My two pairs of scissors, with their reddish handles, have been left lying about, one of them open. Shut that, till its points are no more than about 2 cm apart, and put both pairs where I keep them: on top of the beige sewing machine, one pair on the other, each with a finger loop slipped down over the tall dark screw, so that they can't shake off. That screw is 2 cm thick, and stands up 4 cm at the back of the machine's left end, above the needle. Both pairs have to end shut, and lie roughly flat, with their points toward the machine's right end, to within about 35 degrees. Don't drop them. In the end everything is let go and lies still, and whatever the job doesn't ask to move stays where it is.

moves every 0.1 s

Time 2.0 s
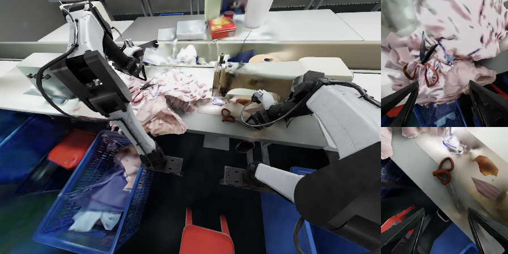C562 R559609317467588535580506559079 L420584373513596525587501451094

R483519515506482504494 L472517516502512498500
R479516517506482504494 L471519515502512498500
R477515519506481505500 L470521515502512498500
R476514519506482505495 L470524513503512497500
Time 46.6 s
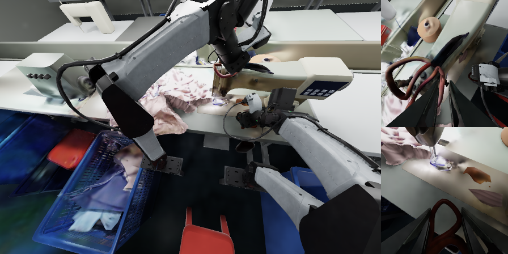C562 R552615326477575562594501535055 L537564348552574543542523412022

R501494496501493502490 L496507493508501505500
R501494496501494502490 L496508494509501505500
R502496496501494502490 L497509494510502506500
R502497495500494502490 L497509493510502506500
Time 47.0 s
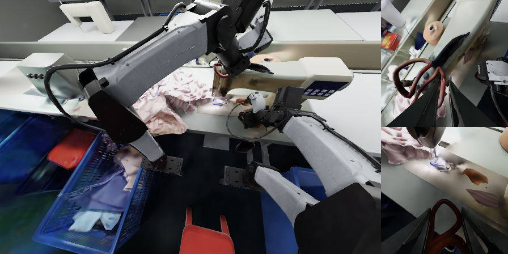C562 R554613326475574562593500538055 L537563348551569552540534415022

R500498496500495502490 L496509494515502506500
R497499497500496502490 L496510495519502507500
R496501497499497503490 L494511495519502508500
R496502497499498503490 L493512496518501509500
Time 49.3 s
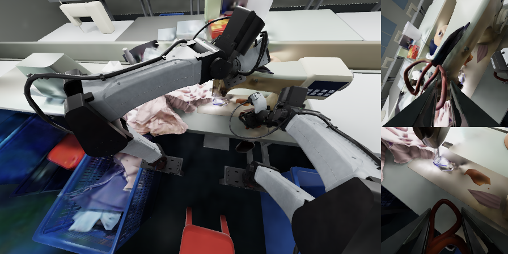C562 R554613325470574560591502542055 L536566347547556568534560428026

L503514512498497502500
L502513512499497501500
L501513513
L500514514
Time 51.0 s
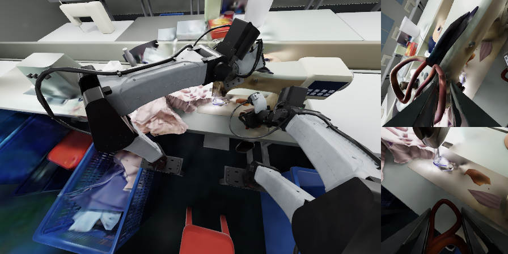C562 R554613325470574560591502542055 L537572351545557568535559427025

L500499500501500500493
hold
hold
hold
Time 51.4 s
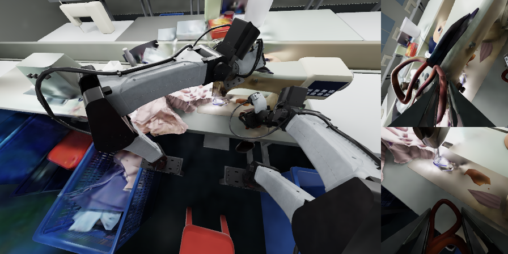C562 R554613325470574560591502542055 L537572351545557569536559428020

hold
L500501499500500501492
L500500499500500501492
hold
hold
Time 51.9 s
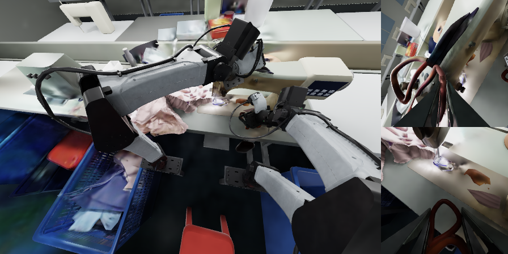C562 R554613325471574560591502542055 L537572351545557569535559428014

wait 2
L500499500500500500494
L499499500500500500494
L500500500500500500495
L500499500
hold
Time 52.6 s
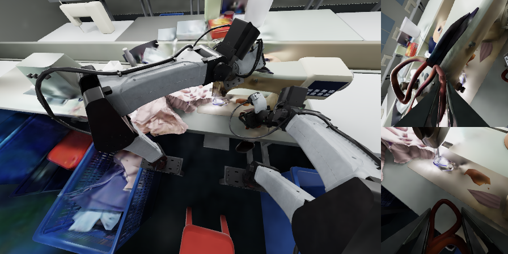C562 R554613325471574560591502542055 L537572351545557569535559428013

L500499500500500500488
hold
hold
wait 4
L500494500
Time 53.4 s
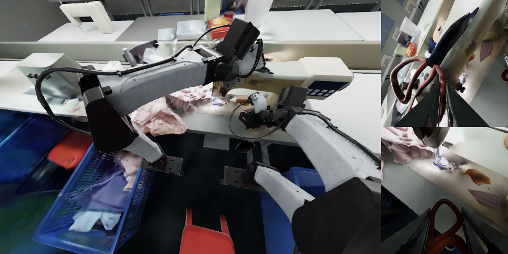C562 R554613325471574560591502542055 L537572351545557569535559427013

L500490501
L499483502497499499490
L499477502494498497490
L497472502488496493490
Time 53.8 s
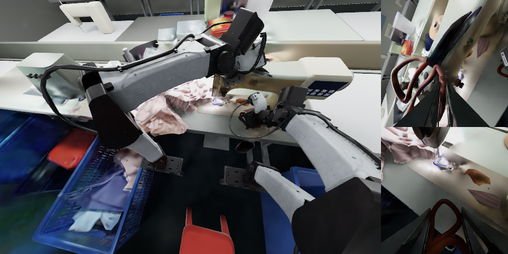C562 R554613325471574560591502542055 L536571351542565564531556423013

L496467502484494490490
L497467503481492489490
L499469502480491489490
L501472501482492490490
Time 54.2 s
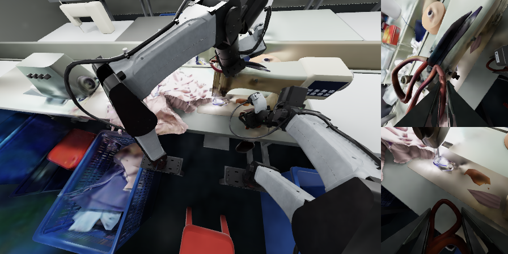C562 R554613325471574560591502542055 L532567351535579550535538415013

L502474501484492490490
L506479504492495490490
L508484506498496490490
L505486504500497492490
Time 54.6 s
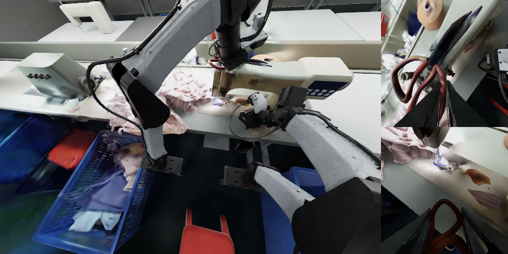C562 R554613325471574560591502542055 L532564351535584542540528413013

L504487503501498493490
L504487504501498493490
L503487504501498493490
L503488504502498494490
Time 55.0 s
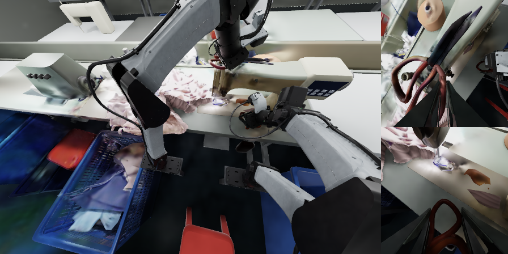C562 R554613325471574560591502542055 L533563351537583542542525413013

L502490503502499496490
L501493501
L500494500
L499497500
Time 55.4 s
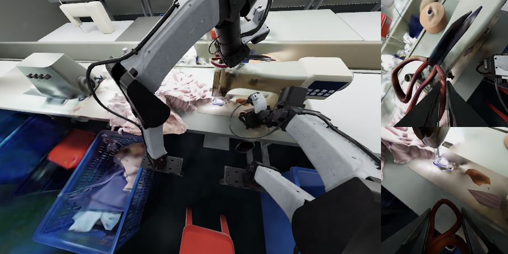C562 R554613325471574560591502542055 L533562352539582543543525413013

L499497500
L499497500
L499498500
L499498500
L499498500
L499498500
L499498500
hold
hold
L500498499
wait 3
L500500500500499500490
L499500500500499501490
L499502501499498502490
L499504502499497503490
L500510504497497504490
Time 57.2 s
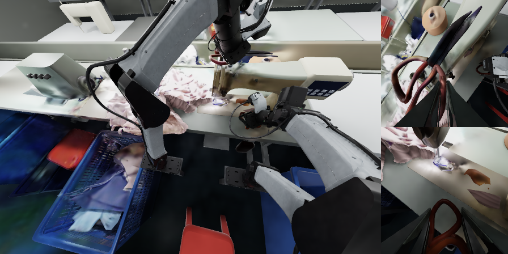C562 R554613325471574560591502542055 L532559352539581544544526414013

L501517505495496505490
L502525505493497505490
L502530505492497506490
L502527504493497505490
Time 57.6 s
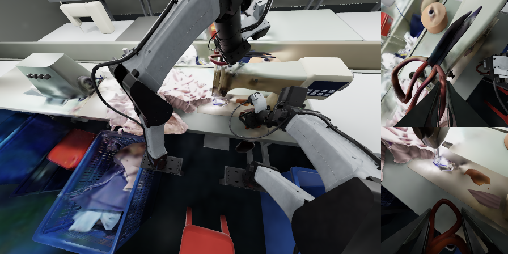C562 R554613325471574560591502542055 L532560352537582543544524414013

L502526504493498505490
L502526503494498504490
L502527503493498504490
L502529502493498505490
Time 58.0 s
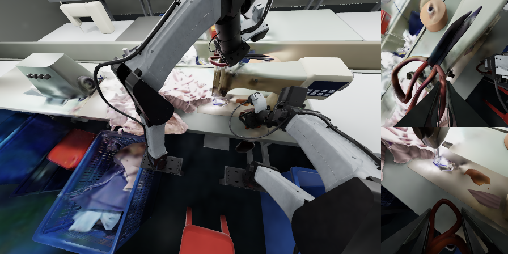C562 R554613325471574560591502542055 L532561352537583542545524414013

L501532502492498506490
L501532502492498506490
L502532502492499506490
L501530502493499506490
L501529501493499505490
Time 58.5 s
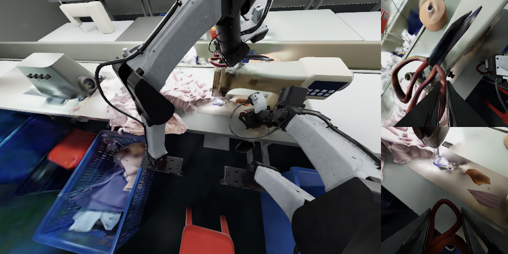C562 R554613325471574560591502542055 L533562353536584541545523414013

L501528501493498505490
L500527501494498505490
L501521501495499504490
L501514501497499503490
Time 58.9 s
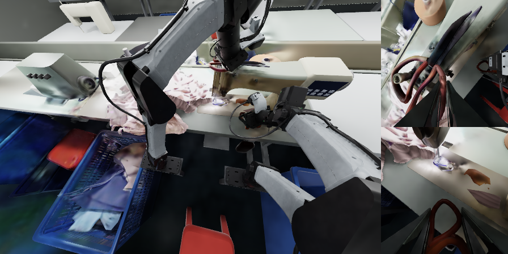C562 R554613325471574560591502542055 L533568353533587537545521413013

L500506501
L500505500
L500505500
L500505500
L500505500
L500505500
L500505500
L500504500
L500504500
L500504500
L500504500
L500504500
L501506500
L501507500
L501509500
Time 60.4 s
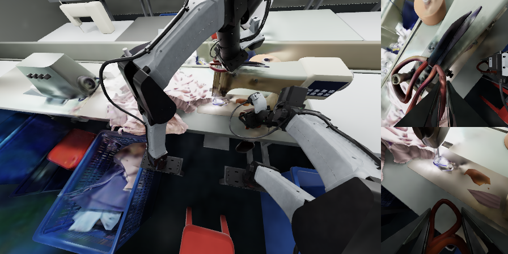C562 R554613325471574560591502542055 L533568353533587537545520413013

L501511500
L501511499499500501514
L501510499
L501508498
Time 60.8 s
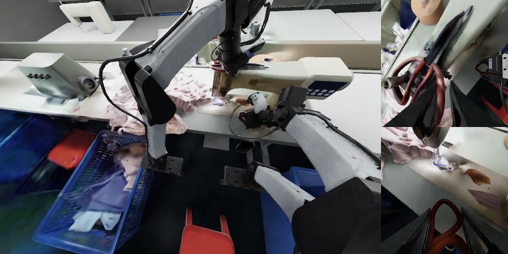C562 R554613325471574560591502542055 L534571352534587536545519413025

L497501499501500502492
L497500498501499502494
L497500497
L498492496
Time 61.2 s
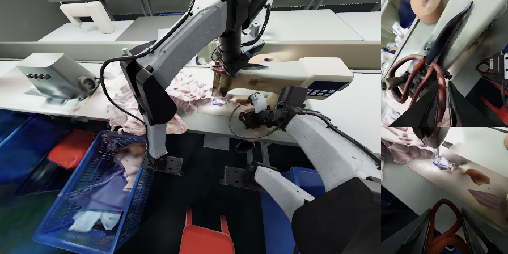C562 R554613325471574560591502542055 L534571353533587536545519413019

L498486495
L495476493502500499500
L492467491504500497500
R497486501 L486458484507500494500
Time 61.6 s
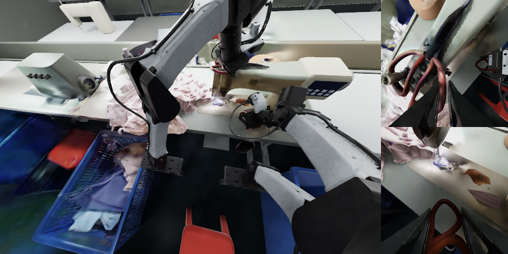C562 R554613325470575560591503542055 L532570351529590534545518413019

R494472501501499500490 L482453480509500491500
R493458504503499499490 L474451480510499489500
R491450506505499498490 L469449481509498488500
R491453505505499499490 L470455485508497488500
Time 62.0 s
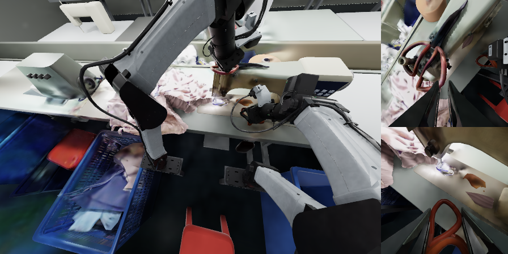C562 R552602325470575559590502543055 L525563347532587539548521415019

R490455505504499499490 L466465493506495489500
R489456504503499500490 L460473498503492490500
R488454505503499500490 L456475500503491489500
R488455507 L456475498503491488500
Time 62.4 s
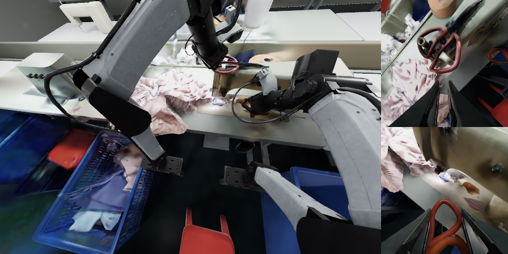C562 R549587326469573561590501545055 L512561349531586542558518420019

R487458509502499500490 L456476494504491488500
R486462509 L457477493504491488500
R484463511 L459479490504491488500
R483463513500500500490 L460481489504491488500
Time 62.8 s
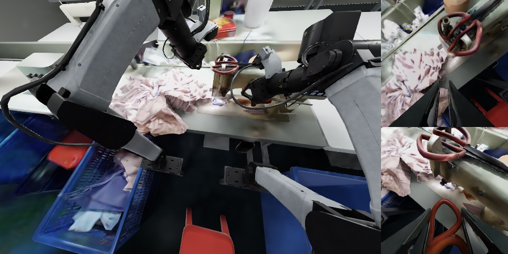C562 R544573329468573561588500547055 L496560349531584545570512429019

R484465515 L463482487504492489500
R483468519501500500490 L463484485505491488500
R482471521 L463487483506490488500
R482473522 L463488481506490489500
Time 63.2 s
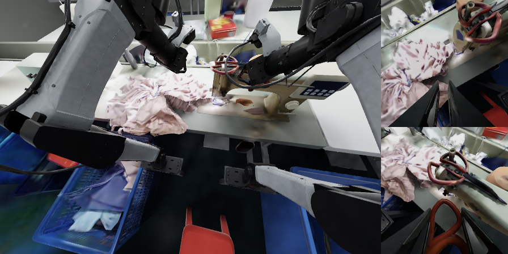C562 R538562336467572561587498549055 L482562347530582548580506440019

R482478526500501500490 L468488480506491489500
R481481532 L472490481506492490500
R482485532 L477491482506493491500
R483490534499501500490 L488489487507496493500
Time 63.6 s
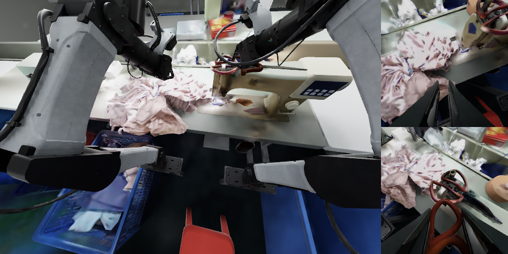C562 R532555347466571561587498550055 L471563343528581552587500451019

R484493536 L497486491507500494500
R484495534 L502485494507502496500
R485500534 L502485494507502497500
R486502533 L503485494507502497500
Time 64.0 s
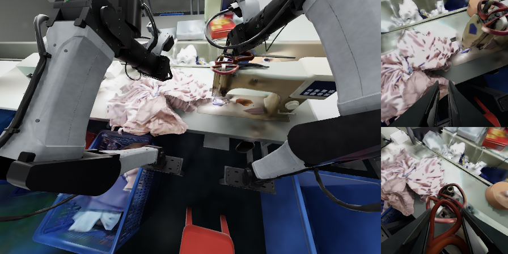C562 R528553359466571561586498550055 L470563342530580552588499452019

R487503530 L503485494507502497500
R491503518 L502487495506502498500
R492505514 L501492497503501499500
R493504513 L501497500
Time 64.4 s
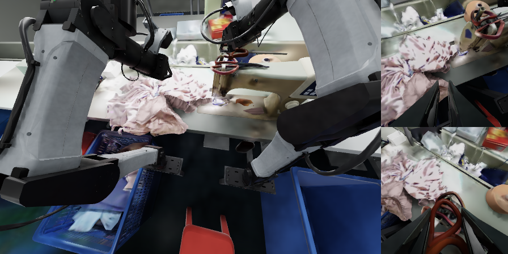C562 R526554366467572561587498550055 L470560341532576556587499451019

R492506514
R493507514
R493505512
R494503511
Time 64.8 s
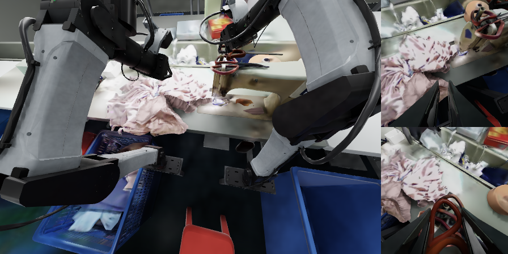C562 R526557369467573560587499550055 L471560341532576556587499451019

R494503510
R494504509
R494507509
R494508507
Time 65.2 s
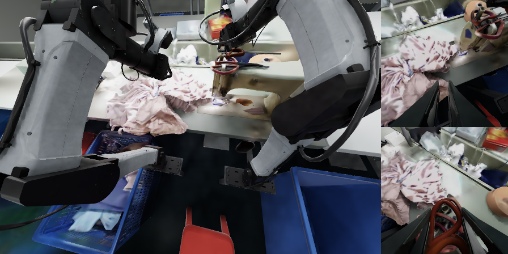C562 R525557371467572561587498549055 L471560341532577556587499451019

R495508505
R495508504 L500498500
R495508503 L499498500
R495508503
R495508503
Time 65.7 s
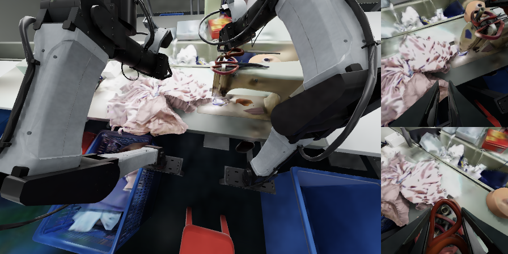C562 R525557372467571562587498549055 L471560341532576556587499451019

R496508502
R498507501
R499505501
R500502500
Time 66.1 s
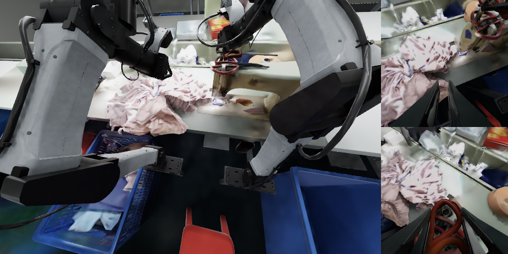C562 R524559372467572561587498549055 L471560341532576556587499451019

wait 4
R500500501500499500490
R500502502500498500490
R500503504
R499504505500496500490
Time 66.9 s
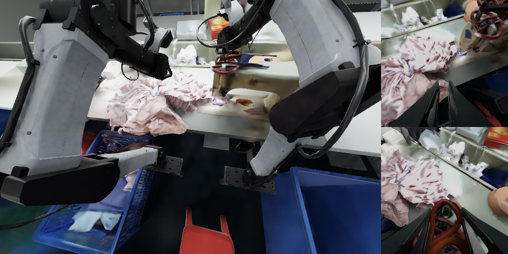C562 R524560373467573560587498549055 L471560341532576556587499451019

R500505504499496502490
R499505503498495503490
R498503501498496504490
R500502501498496504490
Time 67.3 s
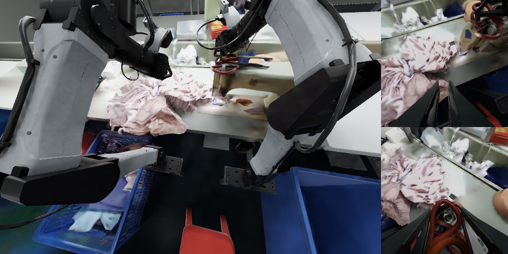C562 R522563374464574557586502552055 L471560341532576556587499451019

R503499500499497503490
R503497500
R503495499
R503494499
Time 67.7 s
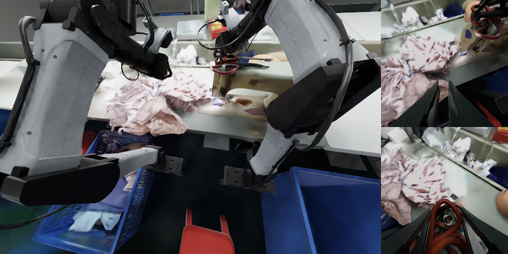C562 R522564374462574556585504552055 L471560341532576556587499451019

R503494499
R504494499
R503493500
R501494500
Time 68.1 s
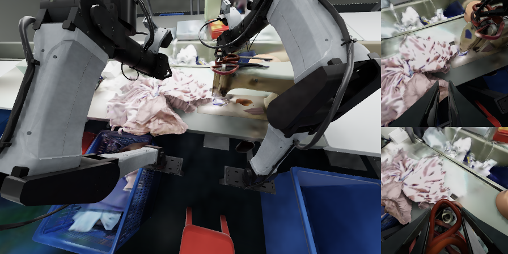C562 R523563374461574556585504553055 L470560341532576556587499451019

R500497500
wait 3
R501500499
R501500499499501501490
R502500498
